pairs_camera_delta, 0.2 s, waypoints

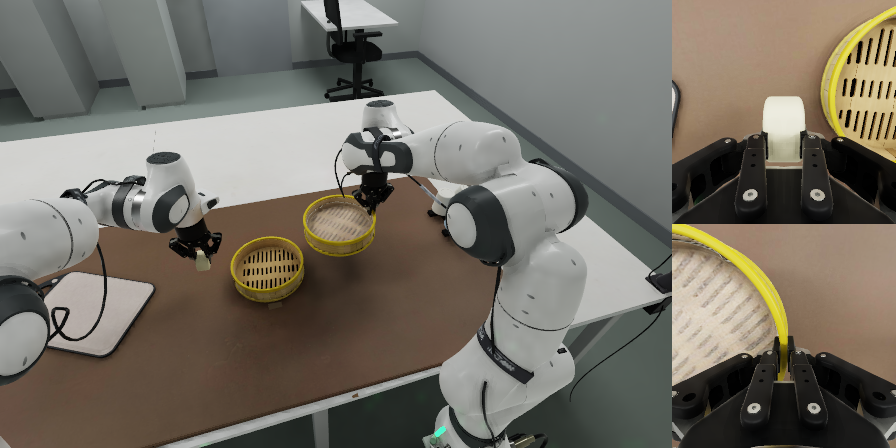R 110 -42 1131, 0 74 68, 94 -23 26, 10. L -374 101 1026, 0 72 70, 98 -12 13, 28. Camera 897, 0 -74 -68

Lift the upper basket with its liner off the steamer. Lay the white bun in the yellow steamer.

R: rotation rx=+0.1 ry=+0.1 rz=+0.1 grip=-10 | L: position x=+80 y=-20 z=+30 rotation rx=-1.8 ry=-2.3 rz=-2.8 grip=+1
